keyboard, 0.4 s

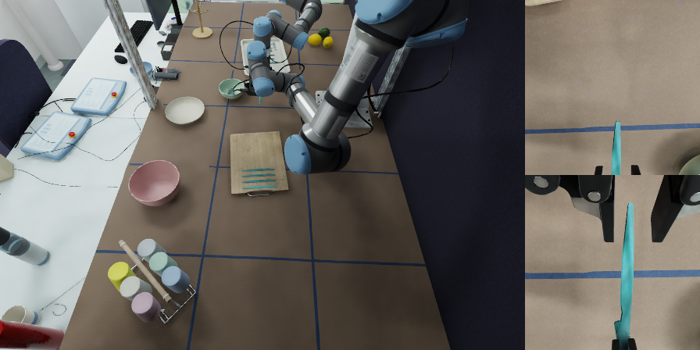R -2 901 1181, 0 100 1, -100 0 5, 10. L -12 864 1077, 3 93 37, -100 0 9, 27. Camera 994, 0 82 57, 100 0 0

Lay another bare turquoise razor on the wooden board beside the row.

R> d1 x10 L> x1
